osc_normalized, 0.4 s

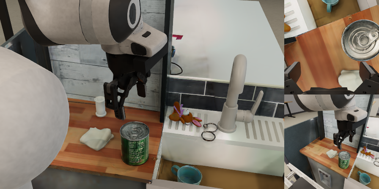R 378 -86 242, 8 -8 -99, -94 34 -10, 85. Camera -181 -221 639, 83 16 -54, 20 -98 0

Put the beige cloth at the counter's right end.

[-0.008, 0.196, -0.093, 0.058, 0.037, 0.020, -1.00]
